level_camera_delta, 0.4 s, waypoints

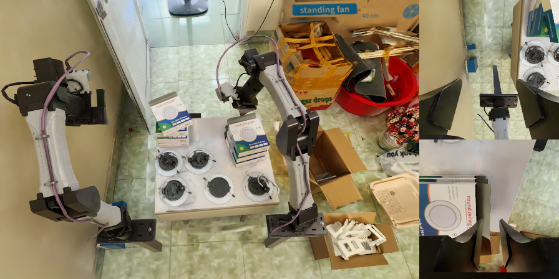R 100 804 573, -47 88 -11, -28 -4 96, 27. L -384 656 433, -2 87 49, 100 0 3, 87. Camera 962, -2 87 49, 100 2 0

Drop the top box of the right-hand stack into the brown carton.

R499533501489500499501 L500500500
